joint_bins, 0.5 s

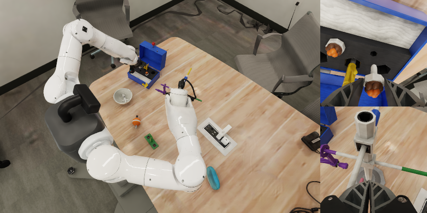R joints 7 -41 -9 -109 111 41 -27, 493 -39 256, 50 41 -77, 64 -77 1, 0. L joints -34 -51 80 -91 9 3 -28, 508 409 116, 41 29 -86, -58 81 0, 26. Camera 44 -447 1146, 31 41 -86, 79 -61 0

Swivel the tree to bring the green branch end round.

127 115 129 123 143 121 107 0 128 128 128 128 128 128 128 60
